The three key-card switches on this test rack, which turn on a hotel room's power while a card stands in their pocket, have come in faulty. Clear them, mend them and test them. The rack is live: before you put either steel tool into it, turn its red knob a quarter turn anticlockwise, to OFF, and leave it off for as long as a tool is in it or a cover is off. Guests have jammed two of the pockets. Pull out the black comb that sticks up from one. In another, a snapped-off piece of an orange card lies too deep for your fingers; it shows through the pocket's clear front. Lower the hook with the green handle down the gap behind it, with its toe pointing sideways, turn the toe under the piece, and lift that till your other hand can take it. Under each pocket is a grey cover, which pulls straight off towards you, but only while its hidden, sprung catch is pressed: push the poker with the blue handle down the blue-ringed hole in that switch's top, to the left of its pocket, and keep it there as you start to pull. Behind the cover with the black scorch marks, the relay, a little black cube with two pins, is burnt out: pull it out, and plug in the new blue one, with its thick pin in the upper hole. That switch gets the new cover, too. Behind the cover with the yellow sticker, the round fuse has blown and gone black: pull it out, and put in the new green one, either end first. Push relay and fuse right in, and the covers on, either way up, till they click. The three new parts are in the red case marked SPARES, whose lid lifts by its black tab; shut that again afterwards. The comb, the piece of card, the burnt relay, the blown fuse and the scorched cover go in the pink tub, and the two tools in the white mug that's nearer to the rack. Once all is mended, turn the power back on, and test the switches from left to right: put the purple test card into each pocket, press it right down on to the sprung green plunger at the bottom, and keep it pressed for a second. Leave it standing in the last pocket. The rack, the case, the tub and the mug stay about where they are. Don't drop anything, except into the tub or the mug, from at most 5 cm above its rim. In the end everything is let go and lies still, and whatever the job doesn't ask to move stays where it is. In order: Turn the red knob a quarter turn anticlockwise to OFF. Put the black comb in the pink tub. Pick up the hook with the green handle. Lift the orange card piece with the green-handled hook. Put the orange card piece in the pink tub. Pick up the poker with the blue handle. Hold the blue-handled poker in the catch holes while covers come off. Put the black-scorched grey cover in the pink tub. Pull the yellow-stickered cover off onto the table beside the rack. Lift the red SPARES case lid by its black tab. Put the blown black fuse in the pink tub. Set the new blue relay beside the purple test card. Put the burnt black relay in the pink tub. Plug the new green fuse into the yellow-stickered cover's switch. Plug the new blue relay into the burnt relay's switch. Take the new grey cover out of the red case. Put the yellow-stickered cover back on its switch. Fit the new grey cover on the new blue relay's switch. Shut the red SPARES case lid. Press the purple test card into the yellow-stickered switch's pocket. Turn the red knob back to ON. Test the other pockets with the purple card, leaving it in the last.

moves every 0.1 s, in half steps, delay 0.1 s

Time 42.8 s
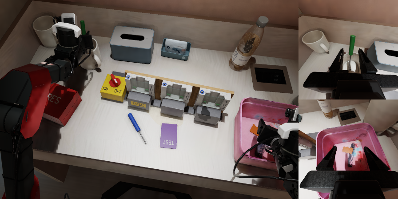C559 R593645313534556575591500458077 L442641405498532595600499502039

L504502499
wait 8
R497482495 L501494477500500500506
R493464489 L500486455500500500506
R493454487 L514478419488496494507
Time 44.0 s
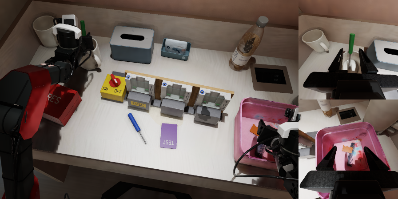C559 R593644312534559573591499458077 L442641401498533594600500502044

R493450489 L529474393477492489500
R494466493 L550476378463490484500
R495476497 L556480375456486479500
R497488497 L560482378454486480500
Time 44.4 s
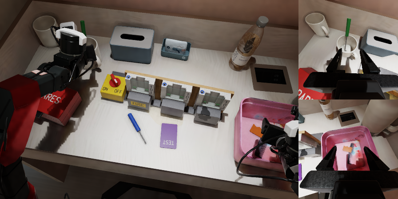C559 R592639310534558574591500459077 L448639382496552586599491511048

R498492498 L561484380454488480500
R498494498 L566496383452486476495
R498494498 L570508386449486475495
R498494498 L574528393447486475494
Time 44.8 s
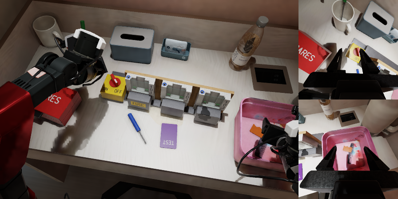C559 R592638310534558574591500459077 L460638358498578563594480527045

R498494500 L576550401445484475500
R498494500 L577570413444484478500
R498494498 L577578423446486477500
R498496498 L572584430448486479495
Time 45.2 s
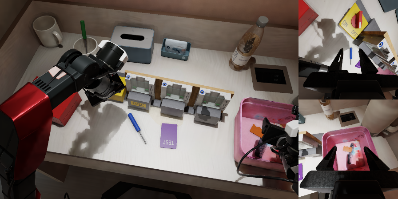C559 R592638310534558574591500459077 L475648338510595529585477547041

R498496498 L567584434450486479495
R498496498 L550566448460490485500
R498496500 L535550463471492490500
R498496500 L517524484487496495500
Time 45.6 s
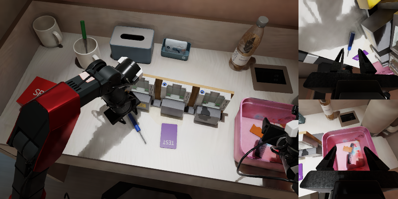C559 R592638310534557574591500459077 L488663326522597500578482560037

L505510495
hold
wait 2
L504514499500498500495
L510528498498496500495
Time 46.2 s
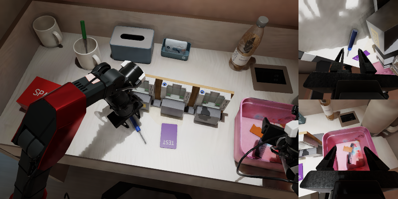C559 R592638310534557575591500459077 L489665325524597497577483562036

L507532494
L503530497
L500522498
L500512498
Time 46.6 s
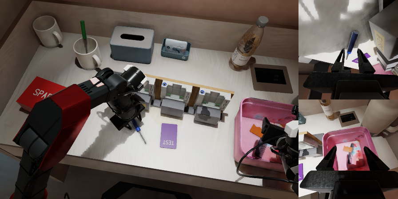C559 R592638310534557575591500459077 L490670325524597497576483563033

L502504498500500502467
L502502498500500502467
L500502498500500500481
L500502500498500500486
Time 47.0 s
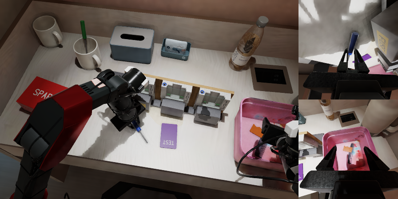C559 R592638310534557575591500459077 L491670324524597497576484563015

L500502498498500500486
L500502500500500500486
L496480501
L494458501
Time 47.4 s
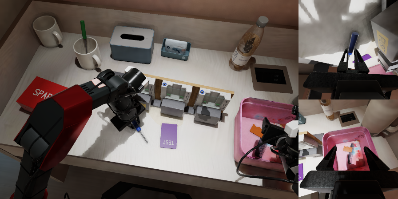C559 R592638310534557575591500459077 L490670324523597496576484563015

L497448503
L497448507
L497464505
L499478504
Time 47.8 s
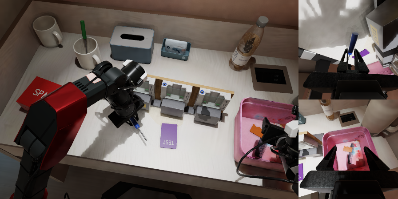C559 R592638310534557575591500459077 L490662324523597496576484563015

L498490502
L500496502
hold
hold
